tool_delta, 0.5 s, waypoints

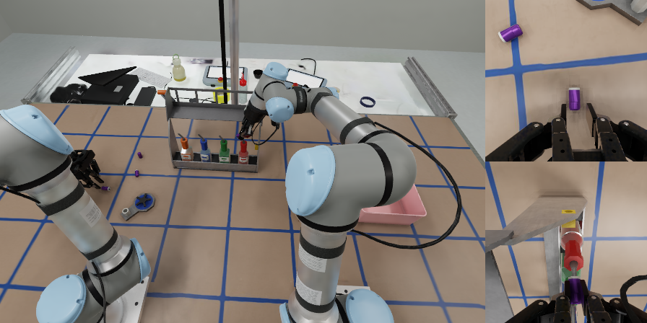R 7 744 733, -35 94 1, -4 0 -100, 16. L -593 909 604, 33 94 -5, -14 0 -99, 28. Camera 949, 1 78 63, 100 -1 0

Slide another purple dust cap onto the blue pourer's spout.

R502501501501500502484 L496500493500527500501
